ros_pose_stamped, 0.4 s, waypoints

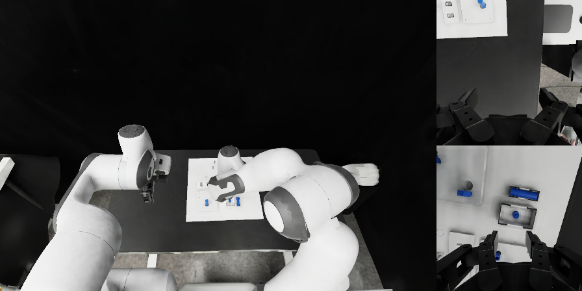R 439 -51 89, 0 -1 -100, -98 -20 0, 39. L 331 247 307, -2 1 -100, -100 1 2, 85. Camera -111 21 1093, 65 -3 -76, -2 -100 2
right_pose: {position: {x: 0.4386, y: -0.0511, z: 0.0894}, orientation: {x: 0.773, y: -0.634, z: 0.005, w: 0.006}}
right_gripper: {position: 0.0390}
left_pose: {position: {x: 0.3312, y: 0.2465, z: 0.3073}, orientation: {x: 0.703, y: -0.711, z: -0.009, w: 0.002}}
left_gripper: {position: 0.0850}

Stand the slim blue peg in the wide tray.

right_pose: {position: {x: 0.4553, y: 0.0090, z: 0.0885}, orientation: {x: 0.915, y: -0.404, z: 0.001, w: 0.001}}
right_gripper: {position: 0.0391}
